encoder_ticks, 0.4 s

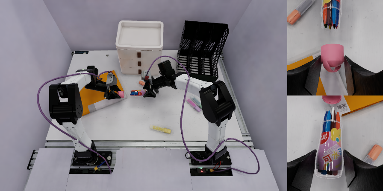R joints 29 115 80 -14 -53 -43, 353 33 90, -5 88 -47, 100 6 1, 49. L joints 2 111 75 -56 65 91, 348 180 84, 2 -90 -43, -100 -2 1, 41. Camera -117 26 853, 51 1 -86, 0 -100 -2
2381,3354,2955,1887,1444,1554,49,2069,3309,2903,1408,2783,3089,41

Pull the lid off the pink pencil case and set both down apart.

2371,3304,2833,1934,1452,1545,6,2074,3126,2637,1631,2779,2932,0
